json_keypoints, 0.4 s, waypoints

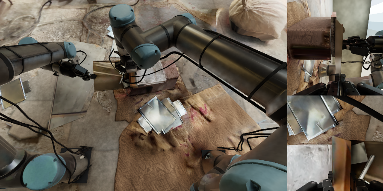R 437 69 210, 1 0 -100, -19 98 0, 34. L 422 266 191, -31 -95 0, 0 0 100, 5. Camera 80 2 776, 38 1 -93, 1 -100 -1
{"right": {"points": [435.9, 68.9, 329.9, 442.2, 42.4, 210.0, 432.1, 95.6, 209.9]}, "left": {"points": [459.3, 379.7, 191.4, 422.2, 265.5, 203.7, 422.2, 265.6, 179.0]}}

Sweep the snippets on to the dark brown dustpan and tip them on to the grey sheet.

{"right": {"points": [433.8, 77.4, 329.4, 436.8, 67.6, 209.4, 433.1, 87.3, 209.4]}, "left": {"points": [459.4, 379.6, 191.4, 422.2, 265.5, 201.2, 422.2, 265.6, 181.2]}}
